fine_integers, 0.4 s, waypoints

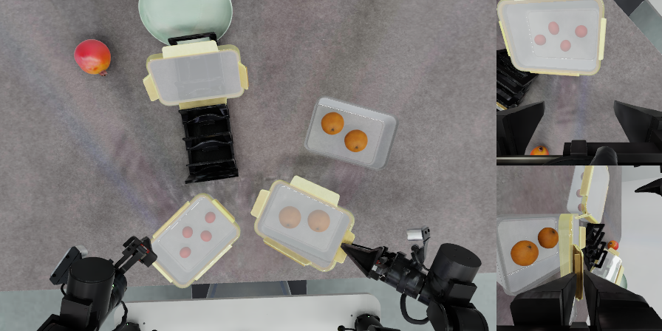R 252 -205 177, 36 77 -53, 23 48 85, 8. L 248 223 176, 23 -7 -97, -65 73 -21, 92. Camera 447 -16 856, -4 0 -100, -3 -100 0
25232,-20464,17723,5706,25151,13921,846,24807,22259,17574,-10601,27424,-2197,9207

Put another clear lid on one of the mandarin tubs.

24413,-23016,13877,5830,25576,13402,0,24825,22269,17587,-10603,27436,-2179,9217
